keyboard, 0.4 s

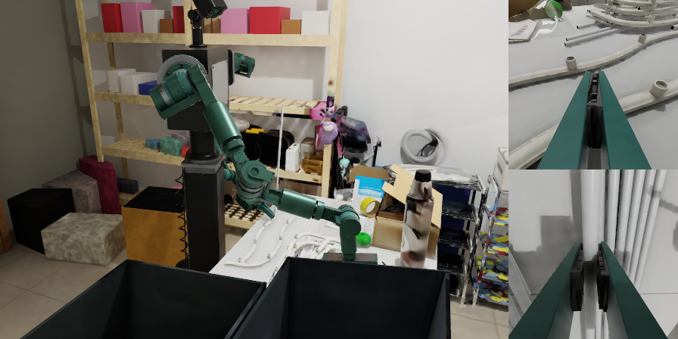R 292 778 964, 14 99 -4, 95 -15 -27, 10. L 76 786 1574, 61 35 -71, -76 0 -65, 0. Base. Head -15 58. Camera 821, 0 34 94, 100 0 0

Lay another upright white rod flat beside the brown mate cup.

R> d3 f14 w1 z15
